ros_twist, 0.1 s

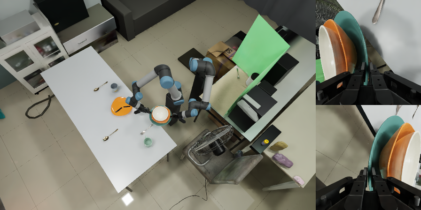R -207 481 73, 58 50 -65, 48 43 76, 7. L -12 635 78, -62 -44 -64, 52 38 -77, 6. Camera -797 1162 2086, 35 -29 -89, -64 -77 -1

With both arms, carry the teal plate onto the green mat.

right_twist: {linear: {x: -0.017, y: -0.050, z: -0.002}, angular: {x: 0.00, y: 0.00, z: 0.16}}
right_gripper: {position: 0.000}
left_twist: {linear: {x: -0.038, y: -0.021, z: -0.001}, angular: {x: 0.03, y: 0.03, z: 0.14}}
left_gripper: {position: 0.000}
